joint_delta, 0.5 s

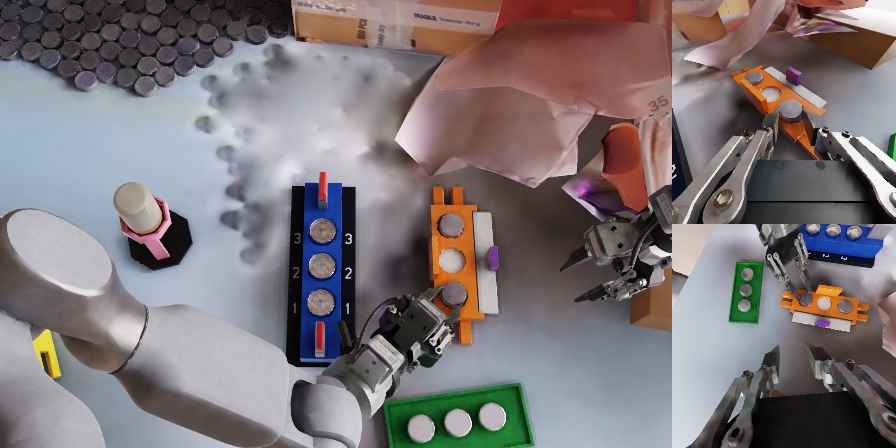R joints -77 -21 15 114 38 3 -49, 293 -298 129, -5 42 -91, 99 11 0, 41. L joints 164 80 -69 -111 -76 -24 -52, 327 -160 27, 49 -71 -50, -82 -57 0, 33. Camera 118 44 1002, 34 -7 -94, -20 -98 0

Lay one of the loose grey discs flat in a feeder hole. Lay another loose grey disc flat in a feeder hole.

R497501504499500499499509 L503502499499502500494515
